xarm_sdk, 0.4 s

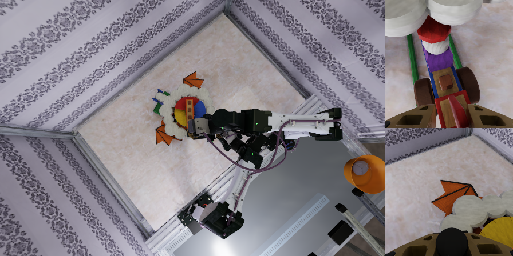R 311 71 287, 44 74 -50, 86 -51 0, 17. L 229 -44 137, 81 6 -59, 8 -100 0, 23. Camera 259 98 950, 9 -6 -99, -65 -76 -1
right.set_servo_cartesian([310.9, 70.7, 287.4, 179.8, -59.9, 59.5])
right.set_gripper_position(154)
left.set_servo_cartesian([229.2, -43.8, 136.9, 179.8, -54.1, 4.7])
left.set_gripper_position(201)

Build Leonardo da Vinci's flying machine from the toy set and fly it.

right.set_servo_cartesian([301.0, 58.0, 284.7, 179.2, -59.3, 60.8])
right.set_gripper_position(0)
left.set_servo_cartesian([229.2, -43.8, 136.9, 179.9, -54.1, 4.7])
left.set_gripper_position(196)
